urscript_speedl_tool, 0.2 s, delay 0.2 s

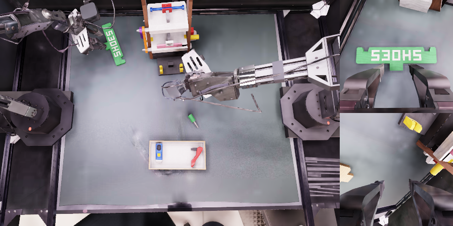R 114 709 312, 18 80 57, -53 -41 74, 36. L -251 746 434, 49 85 19, 36 0 -93, 42. Camera 802, 0 98 21, 100 0 0

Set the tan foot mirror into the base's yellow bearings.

speedl(in_tool([-0.062, -0.037, 0.027, 0.70, -0.01, 1.18]), a=5) # right
rq_move(88) # right
speedl(in_tool([0.000, 0.000, 0.000, 0.00, 0.00, 0.00]), a=5) # left
rq_move(54) # left
